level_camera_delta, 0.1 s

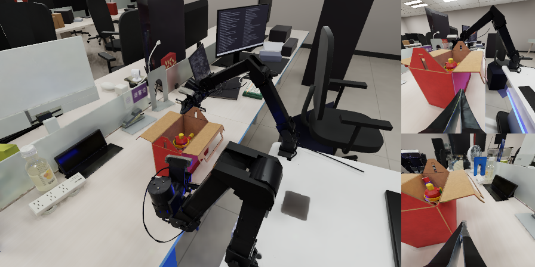R -90 554 894, -56 26 -79, -81 2 58, 0. L -50 540 554, 21 5 98, 98 1 -21, 0. Camera 688, 0 59 81, 100 0 0

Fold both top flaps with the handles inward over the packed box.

R490490507495512507500 L500500500500500500500
